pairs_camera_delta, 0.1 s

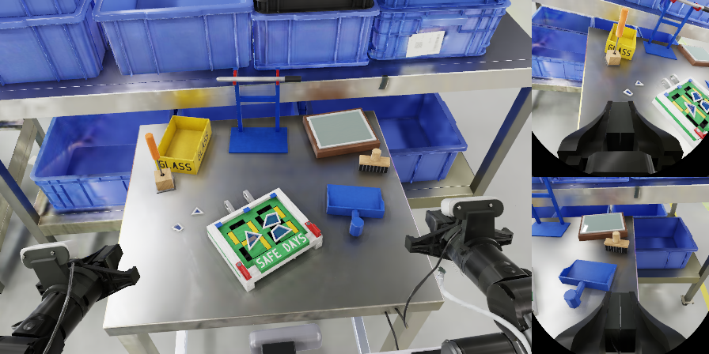R 287 67 726, -10 -37 92, 99 -6 8, 0. L -252 123 703, 15 -41 90, 96 -15 -23, 0. Camera 736, -2 -67 -75

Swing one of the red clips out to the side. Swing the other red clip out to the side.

R: position x=-27 y=-13 z=+1 rotation rx=-10.0 ry=-4.0 rz=-4.2 | L: position x=+26 y=-14 z=-7 rotation rx=-8.2 ry=+7.1 rz=-3.5
